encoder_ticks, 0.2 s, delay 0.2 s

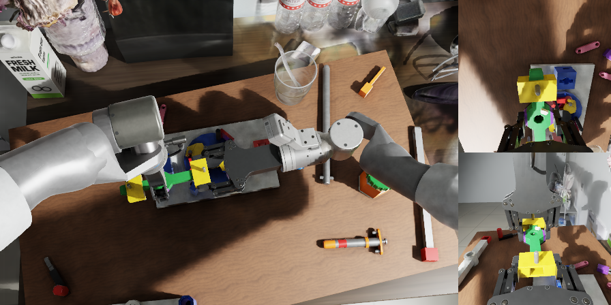R joints 50 37 -86 -65 66 -30 54, 416 10 211, 1 100 -3, 100 -1 -1, 45. L joints -115 19 131 -91 116 -46 43, 416 83 217, 0 -1 -100, 100 0 0, 39. Camera 169 19 1042, 31 -7 -95, -23 -97 0
2617,2468,1067,1304,2797,1709,2664,45,741,2269,3535,1010,3365,1520,2537,39

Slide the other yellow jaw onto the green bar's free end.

2620,2457,1065,1299,2791,1714,2650,42,741,2269,3535,1010,3365,1520,2537,27
